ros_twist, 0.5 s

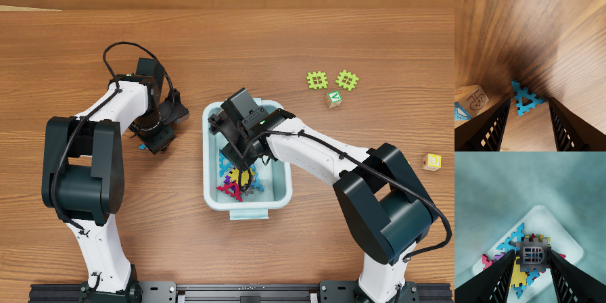R 325 15 45, 20 24 -95, 75 -66 -2, 48. L 362 219 15, -1 5 -100, -73 -69 -3, 57. Camera 13 33 896, 34 1 -94, 0 -100 -1

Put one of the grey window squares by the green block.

right_twist: {linear: {x: 0.015, y: 0.014, z: 0.045}, angular: {x: 0.04, y: -0.04, z: 0.00}}
right_gripper: {position: 0.039}
left_twist: {linear: {x: -0.003, y: 0.000, z: 0.128}, angular: {x: 0.01, y: 0.01, z: 0.00}}
left_gripper: {position: 0.057}
